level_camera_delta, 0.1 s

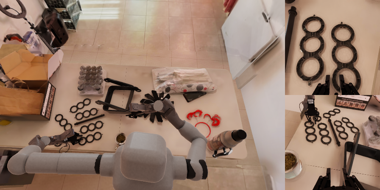R -105 1048 356, -82 57 2, -7 -14 99, 25. L -463 1228 225, 63 74 22, 33 0 -94, 20. Camera 1242, 0 91 42, 100 0 0

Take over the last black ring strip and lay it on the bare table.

R500500500500500500501 L501500500500500500501
